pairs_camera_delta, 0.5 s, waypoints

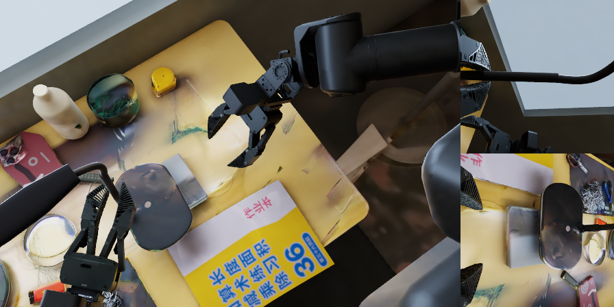R -24 -2 933, -56 58 59, -56 -79 26, 71. L -186 53 717, 18 -92 34, 98 20 2, 15. Camera 954, 0 -31 -95

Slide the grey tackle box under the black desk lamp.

R: position x=+0 y=+0 z=+0 rotation rx=-0.1 ry=+0.5 rz=+0.7 grip=+1 | L: position x=+28 y=-36 z=+37 rotation rx=+0.5 ry=+1.7 rz=+0.6 grip=-15
